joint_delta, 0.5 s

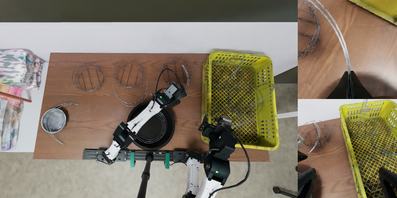R joints -17 42 66 -59 -1 -1, 214 -316 340, 79 -24 -57, -29 -96 0, 90. L joints -45 128 114 -46 13 17, 370 -165 148, 20 -51 -84, -91 -40 3, 3. Camera 149 -1 1102, 22 1 -98, 2 -100 -1

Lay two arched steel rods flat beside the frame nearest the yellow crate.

R500500500500500500501 L471664575601574630497
